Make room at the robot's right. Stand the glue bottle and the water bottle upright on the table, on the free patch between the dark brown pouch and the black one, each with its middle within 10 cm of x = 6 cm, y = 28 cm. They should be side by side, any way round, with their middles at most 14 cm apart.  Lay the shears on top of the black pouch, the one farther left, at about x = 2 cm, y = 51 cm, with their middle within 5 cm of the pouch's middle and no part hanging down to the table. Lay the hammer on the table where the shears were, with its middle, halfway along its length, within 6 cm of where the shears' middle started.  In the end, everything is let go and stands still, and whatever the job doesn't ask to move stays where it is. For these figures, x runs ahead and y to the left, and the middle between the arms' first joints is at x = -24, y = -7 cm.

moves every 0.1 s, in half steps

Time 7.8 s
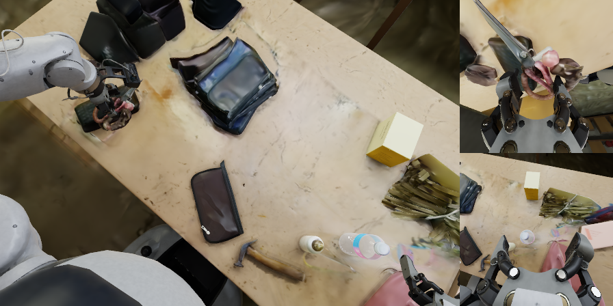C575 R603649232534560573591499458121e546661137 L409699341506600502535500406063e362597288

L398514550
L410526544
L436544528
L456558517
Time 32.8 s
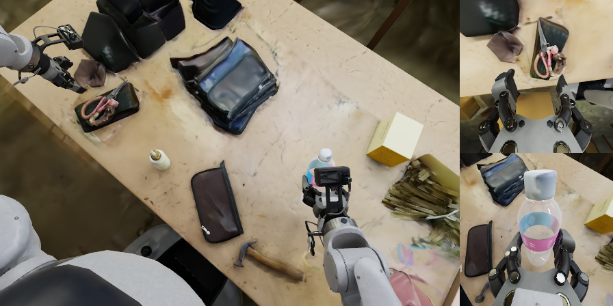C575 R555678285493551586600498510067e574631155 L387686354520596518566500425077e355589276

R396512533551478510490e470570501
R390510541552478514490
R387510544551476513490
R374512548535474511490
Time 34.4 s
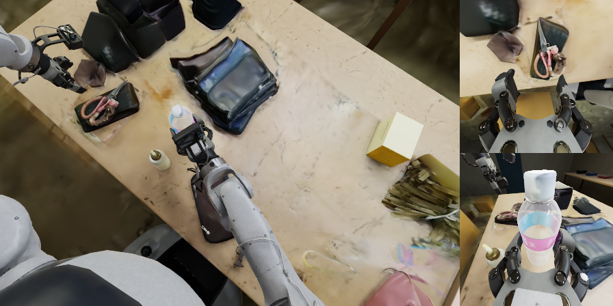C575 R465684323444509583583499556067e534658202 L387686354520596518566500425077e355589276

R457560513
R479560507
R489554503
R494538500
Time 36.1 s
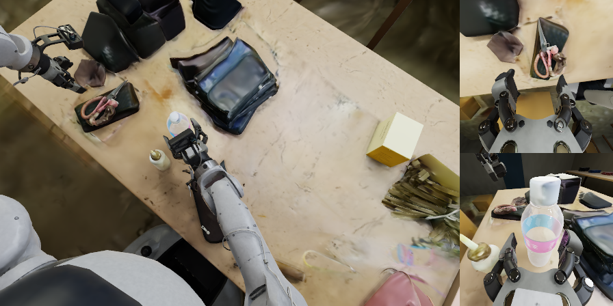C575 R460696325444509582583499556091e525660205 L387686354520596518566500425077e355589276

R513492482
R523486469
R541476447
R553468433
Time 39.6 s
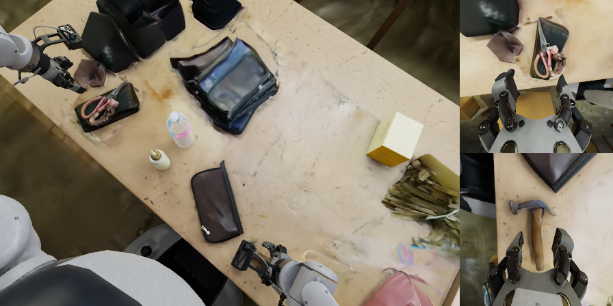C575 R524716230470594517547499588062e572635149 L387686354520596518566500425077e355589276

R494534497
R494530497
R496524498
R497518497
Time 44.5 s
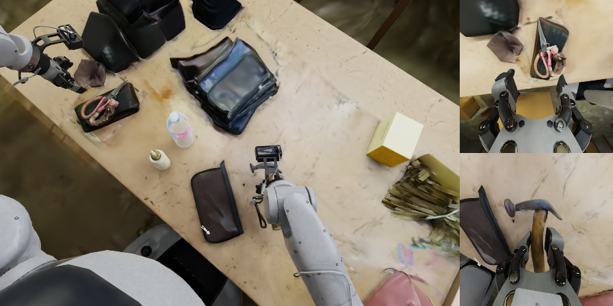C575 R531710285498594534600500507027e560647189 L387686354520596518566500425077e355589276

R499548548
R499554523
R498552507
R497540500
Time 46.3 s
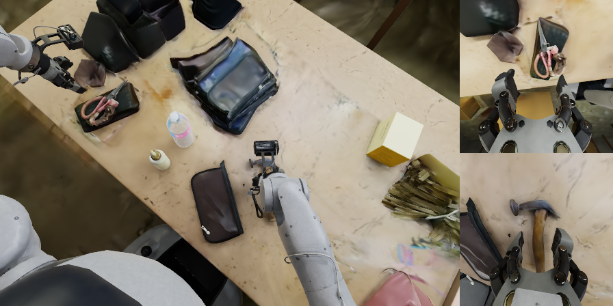C575 R530717290498594534600500506062e556649193 L387686354520596518566500425077e355589276

R503428500508502500500
R510416499517504500500
R516414490523506501500
R522426485520506500500
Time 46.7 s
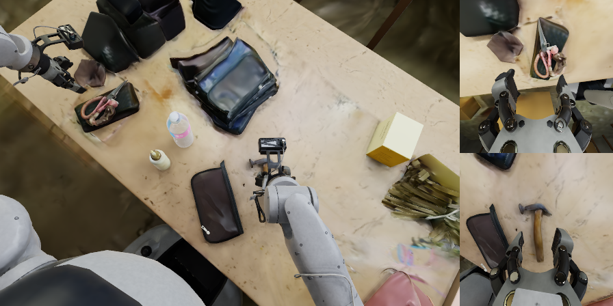C575 R532701289499589545600500503062e561646188 L387686354520596518566500425077e355589276

R522438482517506500500
R520454484514504500500
R516462485510502499500
R510482490
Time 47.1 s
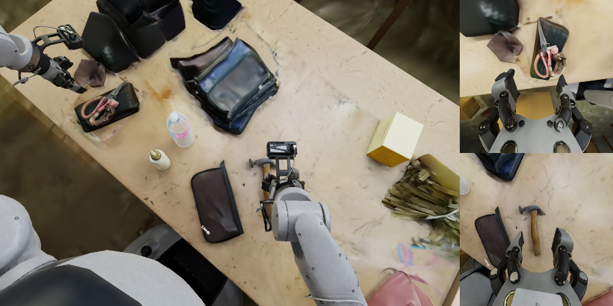C575 R535692286500585553600499501062e565645181 L387686354520596518566500425077e355589276

R504494496
hold
hold
hold
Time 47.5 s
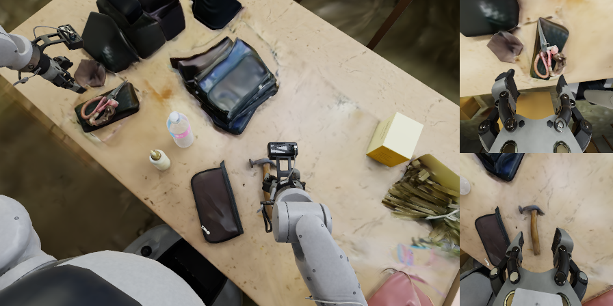C575 R535691286500585553600499501062e565645180 L387686354520596518566500425077e355589276

hold
hold
hold
hold
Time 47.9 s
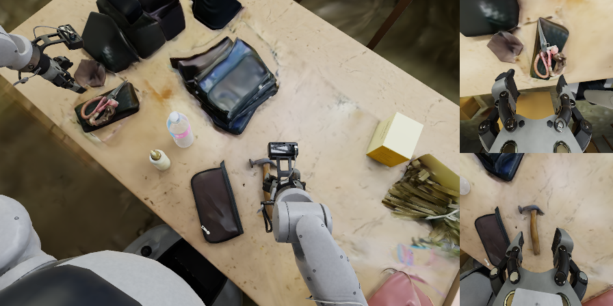C575 R535691286500585553600499500062e565645180 L387686354520596518566500425077e355589276

hold
hold
hold
hold
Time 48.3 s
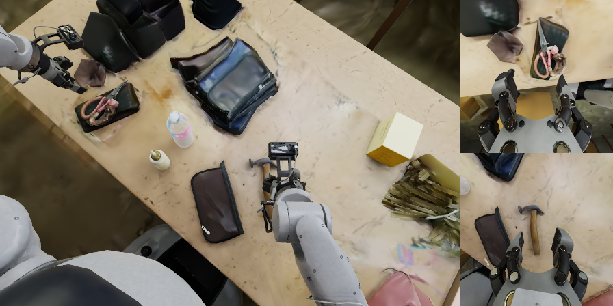C575 R535691286500585553600499500062e565645180 L387686354520596518566500425077e355589276

done
